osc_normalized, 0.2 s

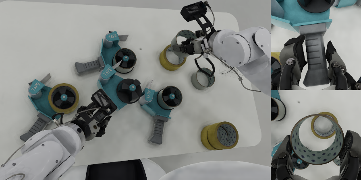R 492 -152 181, 44 18 -88, 40 -92 1, 88. L 277 117 106, 49 -58 -65, -77 -64 -2, 36. Camera 161 205 848, 24 -25 -94, -6 -97 24

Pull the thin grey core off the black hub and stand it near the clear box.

[0.137, -0.255, -0.168, -0.008, 0.001, -0.016, 0.22, -0.125, 0.037, -0.020, 0.006, -0.001, 0.074, 1.00]
